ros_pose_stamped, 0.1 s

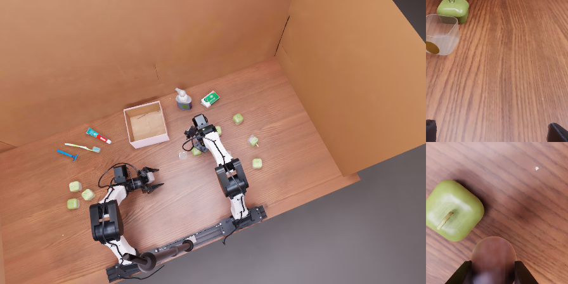R 401 -222 79, 13 7 -99, 62 -79 3, 24. L 332 40 51, -1 -91 -41, -100 1 1, 69. Camera 3 -113 1429, 28 -11 -95, -37 -93 0
right_pose: {position: {x: 0.4012, y: -0.2217, z: 0.0787}, orientation: {x: -0.942, y: -0.326, z: -0.075, w: 0.009}}
right_gripper: {position: 0.0242}
left_pose: {position: {x: 0.3323, y: 0.0404, z: 0.0511}, orientation: {x: 0.594, y: -0.596, z: 0.378, w: 0.387}}
left_gripper: {position: 0.0689}

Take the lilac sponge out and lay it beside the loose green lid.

right_pose: {position: {x: 0.3966, y: -0.2237, z: 0.0809}, orientation: {x: -0.939, y: -0.333, z: -0.087, w: 0.017}}
right_gripper: {position: 0.0223}
left_pose: {position: {x: 0.3322, y: 0.0404, z: 0.0512}, orientation: {x: 0.593, y: -0.595, z: 0.379, w: 0.388}}
left_gripper: {position: 0.0697}
